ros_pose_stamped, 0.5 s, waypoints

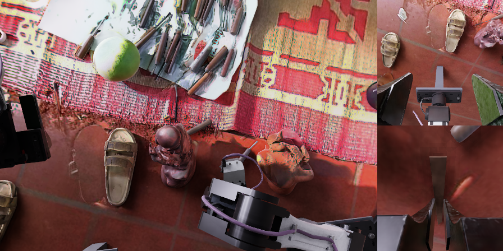R 96 -108 24, 25 2 -97, 5 -100 -1, 12. L 273 288 508, 39 0 -92, -1 -100 0, 86. Camera 179 11 1090, 15 -2 -99, -12 -99 0
right_pose: {position: {x: 0.0959, y: -0.1084, z: 0.0241}, orientation: {x: -0.992, y: -0.022, z: -0.127, w: 0.009}}
right_gripper: {position: 0.0120}
left_pose: {position: {x: 0.2732, y: 0.2882, z: 0.5075}, orientation: {x: 0.980, y: -0.003, z: 0.199, w: 0.002}}
left_gripper: {position: 0.0865}

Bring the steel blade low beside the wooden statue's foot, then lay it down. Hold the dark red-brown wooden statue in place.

right_pose: {position: {x: 0.0956, y: -0.1092, z: 0.0237}, orientation: {x: -0.992, y: -0.022, z: -0.126, w: 0.006}}
right_gripper: {position: 0.0315}
left_pose: {position: {x: 0.2729, y: 0.2884, z: 0.5078}, orientation: {x: 0.980, y: -0.004, z: 0.200, w: 0.001}}
left_gripper: {position: 0.0870}
